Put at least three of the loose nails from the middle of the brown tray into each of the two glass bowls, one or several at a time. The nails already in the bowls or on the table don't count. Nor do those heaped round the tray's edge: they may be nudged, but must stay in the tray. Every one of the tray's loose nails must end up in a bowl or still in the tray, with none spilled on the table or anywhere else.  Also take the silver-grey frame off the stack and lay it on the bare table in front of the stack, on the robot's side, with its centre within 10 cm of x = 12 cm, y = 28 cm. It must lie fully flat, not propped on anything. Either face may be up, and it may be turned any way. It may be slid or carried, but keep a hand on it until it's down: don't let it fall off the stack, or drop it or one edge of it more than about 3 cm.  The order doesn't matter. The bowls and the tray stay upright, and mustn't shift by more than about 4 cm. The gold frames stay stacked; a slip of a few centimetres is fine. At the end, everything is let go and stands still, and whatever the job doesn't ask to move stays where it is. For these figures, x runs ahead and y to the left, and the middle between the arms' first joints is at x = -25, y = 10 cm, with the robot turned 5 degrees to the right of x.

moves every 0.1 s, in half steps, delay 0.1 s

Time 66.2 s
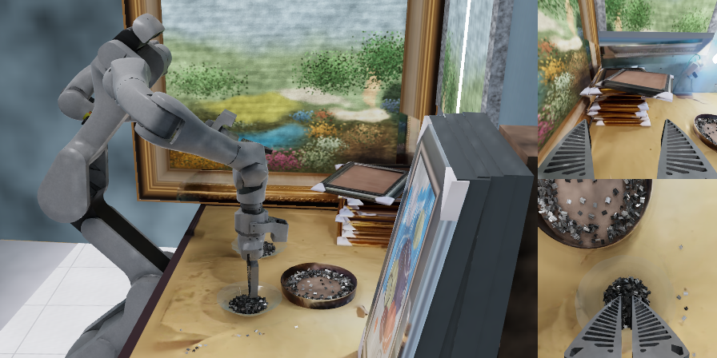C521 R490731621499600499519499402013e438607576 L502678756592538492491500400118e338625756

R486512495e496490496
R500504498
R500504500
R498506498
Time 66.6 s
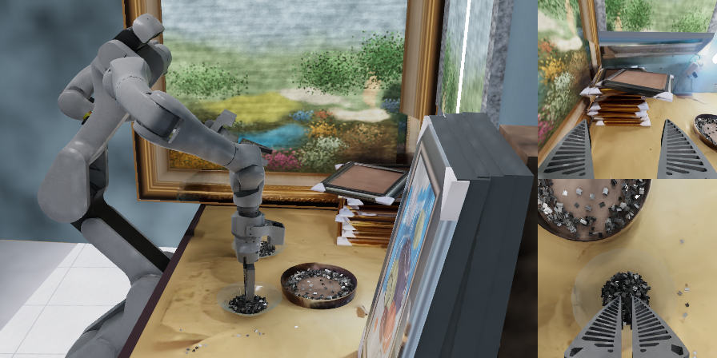C521 R487733620499600499519499402013e437606576 L502678756592538492491500400118e338625756

R498504500
R498504500
R498504498
R498504498
hold
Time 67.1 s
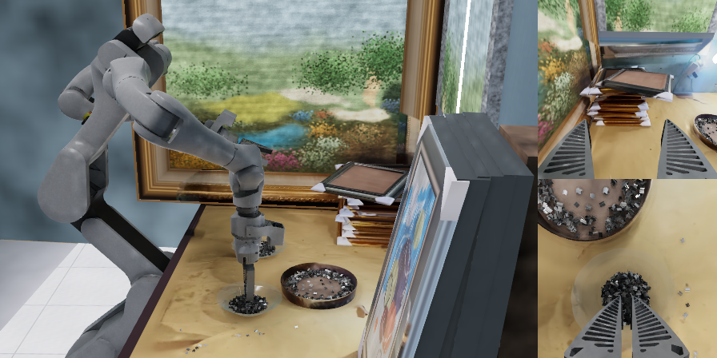C521 R487733620499600499519500402013e437606576 L502678756592538492491500400118e339625756

hold
hold
R498496500500500500522 L519500490512504497460
R498490500500500500522 L538498480524510494460
R506472499500500500514 L554496473529514491460e541564579
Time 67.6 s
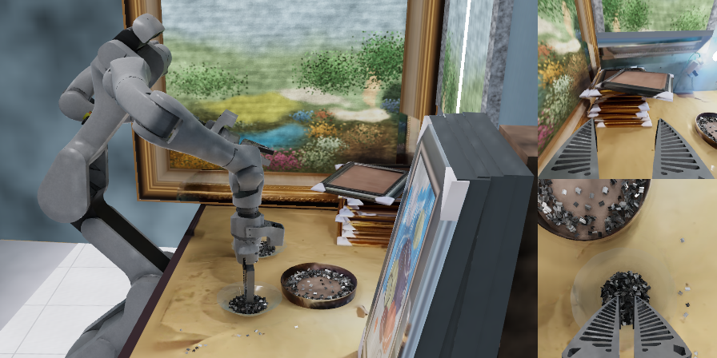C521 R487733620499600500519500402027e436606576 L504678755593537493490506401086e340628759

R510458499 L560496473533514491460e552572584
R520440500 L561496466535516491460
R526430502 L561494468533516491460
R526434500 L562494470533516491474
